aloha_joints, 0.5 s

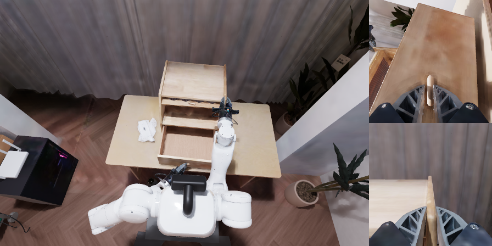R joints -70 -97 91 -117 -12 49 4, 591 -205 386, 100 -5 -7, -5 -100 1, 13. L joints 107 -43 -38 -109 56 8 31, 283 12 86, 76 -65 -2, -18 -18 -97, 9. Camera -98 14 1286, 50 1 -87, 4 -100 1
[1.876, -0.752, -0.664, -1.906, 0.976, 0.143, 0.547, 0.11, -1.221, -1.701, 1.595, -2.038, -0.204, 0.863, 0.065, 0.15]

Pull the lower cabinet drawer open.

[1.883, -0.747, -0.664, -1.915, 0.971, 0.155, 0.543, 0.47, -1.218, -1.708, 1.595, -2.039, -0.207, 0.871, 0.060, 0.58]
